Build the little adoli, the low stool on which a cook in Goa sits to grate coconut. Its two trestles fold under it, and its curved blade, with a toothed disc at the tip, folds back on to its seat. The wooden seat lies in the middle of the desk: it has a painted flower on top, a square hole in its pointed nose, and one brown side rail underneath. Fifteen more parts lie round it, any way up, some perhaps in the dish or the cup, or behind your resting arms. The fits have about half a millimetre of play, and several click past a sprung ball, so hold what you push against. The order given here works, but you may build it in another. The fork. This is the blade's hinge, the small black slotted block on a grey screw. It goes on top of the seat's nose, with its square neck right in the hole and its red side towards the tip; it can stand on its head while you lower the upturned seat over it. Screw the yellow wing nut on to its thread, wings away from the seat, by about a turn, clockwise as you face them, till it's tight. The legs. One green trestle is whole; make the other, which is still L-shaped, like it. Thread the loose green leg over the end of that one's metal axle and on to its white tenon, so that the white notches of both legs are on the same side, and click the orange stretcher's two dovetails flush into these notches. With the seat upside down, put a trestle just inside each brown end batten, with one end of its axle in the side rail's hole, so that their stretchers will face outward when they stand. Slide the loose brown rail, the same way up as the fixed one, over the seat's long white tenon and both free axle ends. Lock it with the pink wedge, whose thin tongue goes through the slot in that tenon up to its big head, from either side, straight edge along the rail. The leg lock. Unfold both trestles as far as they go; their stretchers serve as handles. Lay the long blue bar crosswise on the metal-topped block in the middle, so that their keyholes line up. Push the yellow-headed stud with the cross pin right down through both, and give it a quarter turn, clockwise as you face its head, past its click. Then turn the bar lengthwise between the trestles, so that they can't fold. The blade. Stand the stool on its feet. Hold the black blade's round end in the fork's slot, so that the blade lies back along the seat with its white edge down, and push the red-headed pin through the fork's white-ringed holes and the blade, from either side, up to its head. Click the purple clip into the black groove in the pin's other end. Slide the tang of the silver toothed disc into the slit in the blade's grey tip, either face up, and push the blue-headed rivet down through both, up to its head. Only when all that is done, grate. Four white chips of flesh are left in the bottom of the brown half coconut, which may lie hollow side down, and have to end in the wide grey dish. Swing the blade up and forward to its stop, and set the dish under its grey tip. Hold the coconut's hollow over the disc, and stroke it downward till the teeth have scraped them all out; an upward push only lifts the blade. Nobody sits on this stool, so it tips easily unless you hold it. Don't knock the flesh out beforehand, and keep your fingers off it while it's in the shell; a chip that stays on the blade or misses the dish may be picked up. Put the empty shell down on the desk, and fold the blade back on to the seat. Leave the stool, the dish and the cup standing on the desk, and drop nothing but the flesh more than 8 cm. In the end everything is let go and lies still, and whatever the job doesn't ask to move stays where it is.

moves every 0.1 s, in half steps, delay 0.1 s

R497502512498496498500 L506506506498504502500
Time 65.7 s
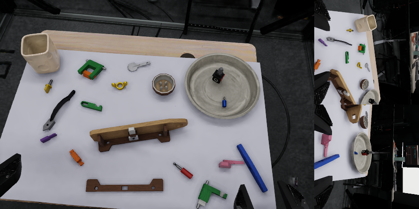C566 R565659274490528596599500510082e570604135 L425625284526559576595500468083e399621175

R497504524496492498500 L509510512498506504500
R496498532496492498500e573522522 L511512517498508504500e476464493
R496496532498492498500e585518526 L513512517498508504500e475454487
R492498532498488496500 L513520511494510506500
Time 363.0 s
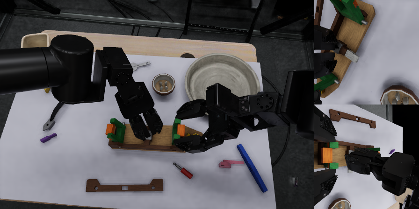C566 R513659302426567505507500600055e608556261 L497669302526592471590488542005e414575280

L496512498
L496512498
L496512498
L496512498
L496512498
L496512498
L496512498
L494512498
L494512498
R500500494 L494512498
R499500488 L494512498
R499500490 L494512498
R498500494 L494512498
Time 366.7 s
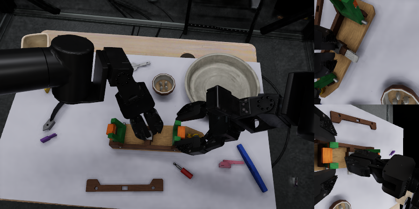C566 R513659301426567505506500600055e609555260 L498669302526592471590488542005e414575280

R500500504500502500514 L494512498
R504502508500502500508 L494512498
R504502508 L494512498
R504502508 L494512498
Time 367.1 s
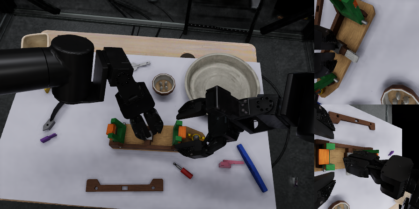C566 R512659301425566505506500600070e609555260 L498669302526592471590488542005e414575280

R504504506 L494512498
R506504506 L494512498
R506504506 L494512498
R504504506 L494512498
R504504506 L494512498
R506504506 L494512498
R506504506 L494512498
R504504506 L494512498
R504504506 L494512498
R506504506 L494512498
R506504506 L494512498
R504504506 L494512498
R504504506 L494512498
R506504506 L494512498
R506504506 L494512498
R504504506 L494512498
R504504506 L494512498
R506504506 L494512498
R506504506 L494512498
R504504506 L494512498
R504504506 L494512498
R506504506 L494512498
R506504506 L494512498
R504504506 L494512498
R504504506 L494512498
R506504506 L494512498
R506504506 L494512498
R520474499502500494500 L494512498
R537444490501500490500 L494512498
R501432474503500482500 L494512498
R464440456503500474500 L494512498
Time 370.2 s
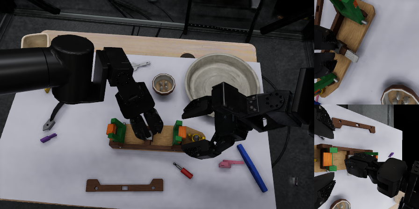C566 R515652298429570504506501600070e609549256 L498669302526592471590488542005e414575280

R447462443503494472500e442428499 L494512498
R452484450503494472500e435446509 L494512498
R456494454501496476500 L494512498
R454496456503496476472 L494512498
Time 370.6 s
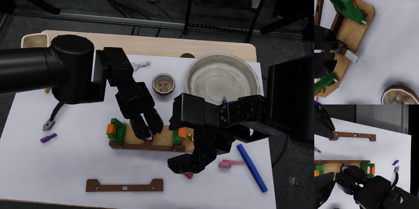C566 R506646287443582503504500600070e598535255 L498669302526592471590488542005e414575280

R456502456503496474472 L494512498
R456502458503494476477 L494512498
R460520466503496480489 L494512498
R463540472503498480500e428518538 L494512498
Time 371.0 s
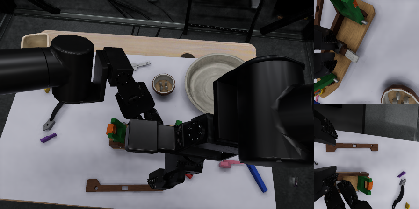C566 R497647277457590502501499600045e580527258 L498669302526592471590488542005e414575280

R473538477501498484500e454534542 L494512498
R475546481500498492500 L494512498
R481558489502500492500 L494512498
R487564487498500492500e474566549 L494512498
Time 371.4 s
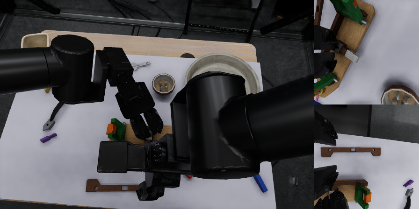C566 R492656271467594502499498600043e569532265 L498669302526592471590488542005e414575280

R490540498e502564542 L494512498
R488532495500502498500 L494512498
R488532497502500496500 L494512498
R492534496e497554528 L494512498
